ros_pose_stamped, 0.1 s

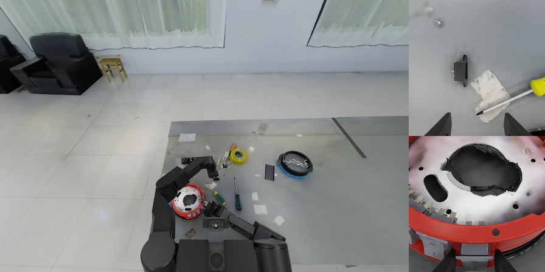R 314 63 60, 40 66 -63, 85 -53 -1, 31. L 529 -15 112, 3 -21 -98, -99 -13 0, 43. Camera -91 21 1158, 69 3 -72, 2 -100 -2
right_pose: {position: {x: 0.3139, y: 0.0632, z: 0.0595}, orientation: {x: -0.792, y: -0.435, z: -0.372, w: 0.212}}
right_gripper: {position: 0.0311}
left_pose: {position: {x: 0.5286, y: -0.0151, z: 0.1120}, orientation: {x: 0.746, y: -0.657, z: 0.083, w: 0.070}}
left_gripper: {position: 0.0430}

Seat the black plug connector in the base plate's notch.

right_gripper: {position: 0.0393}
left_pose: {position: {x: 0.5424, y: -0.0217, z: 0.0800}, orientation: {x: 0.747, y: -0.658, z: 0.074, w: 0.067}}
left_gripper: {position: 0.0444}
